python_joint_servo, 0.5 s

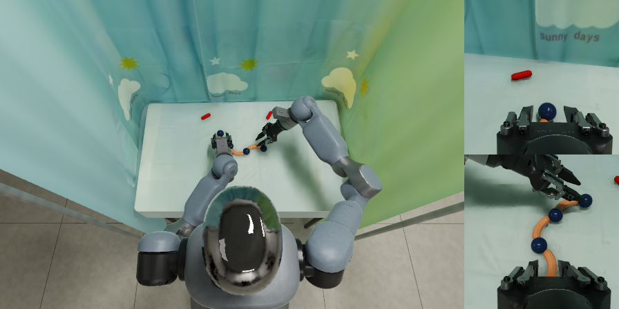R joints -5 56 -25 68 6 -17 -80, 530 -86 66, -10 56 -82, 99 10 -5, 31. L joints 49 -83 2 -100 -42 38 -57, 583 89 54, 80 11 -59, 15 -99 1, 49. Camera -33 7 1215, 40 2 -92, 1 -100 -2
right.servo_j([-0.086, 0.978, -0.442, 1.193, 0.096, -0.289, -1.391])
right.gripper.move(0.031)
left.servo_j([0.856, -1.446, 0.040, -1.753, -0.736, 0.656, -0.990])
left.gripper.move(0.049)

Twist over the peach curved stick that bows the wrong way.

right.servo_j([0.050, 1.058, -0.608, 1.029, 0.150, -0.193, -1.438])
right.gripper.move(0.030)
left.servo_j([0.799, -1.367, 0.123, -1.752, -0.849, 0.593, -1.062])
left.gripper.move(0.048)
